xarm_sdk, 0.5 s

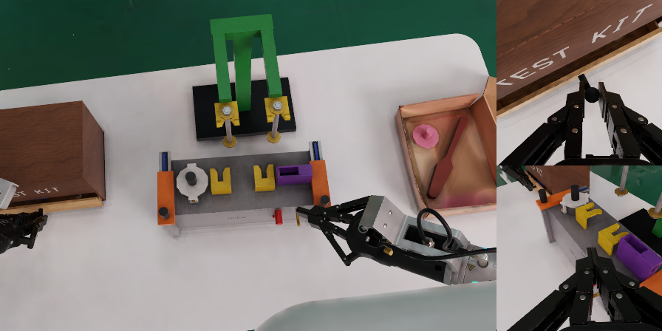R 443 -80 208, 45 78 -42, 87 -50 1, 0. L 509 424 53, 43 -19 -88, -42 -91 0, 16. Camera 253 27 980, 34 -3 -94, -8 -100 0
right.set_servo_cartesian([443.0, -80.2, 208.5, 179.2, -65.1, 60.7])
right.set_gripper_position(0)
left.set_servo_cartesian([509.2, 423.7, 53.0, -179.8, -28.2, -24.7])
left.set_gripper_position(134)

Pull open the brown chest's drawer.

right.set_servo_cartesian([443.0, -80.3, 208.5, 179.2, -65.0, 60.8])
left.set_servo_cartesian([423.3, 421.3, 53.0, -179.9, -28.2, -24.8])
left.set_gripper_position(0)
